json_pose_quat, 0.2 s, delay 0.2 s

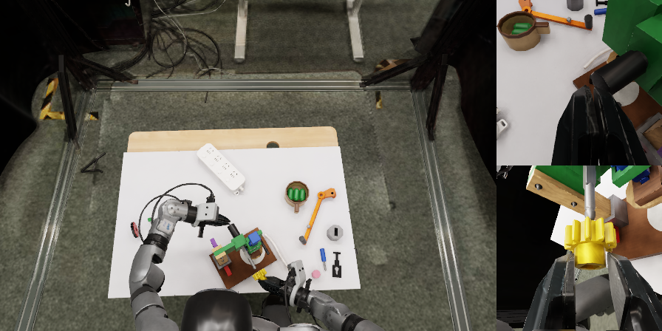R 143 -83 163, 42 84 -36, 31 -50 -81, 23. L 312 23 167, -9 -86 -50, -99 11 0, 2. Camera 65 -42 1196, 38 0 -92, -3 -100 -1
{"right": {"position": [0.143, -0.083, 0.163], "rotation": [0.500, -0.824, -0.024, -0.267], "gripper": 0.023}, "left": {"position": [0.312, 0.023, 0.167], "rotation": [0.371, 0.578, -0.646, 0.333], "gripper": 0.002}}

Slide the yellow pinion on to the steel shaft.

{"right": {"position": [0.146, -0.077, 0.164], "rotation": [0.497, -0.828, -0.010, -0.259], "gripper": 0.000}, "left": {"position": [0.308, 0.018, 0.166], "rotation": [0.371, 0.578, -0.646, 0.334], "gripper": 0.001}}
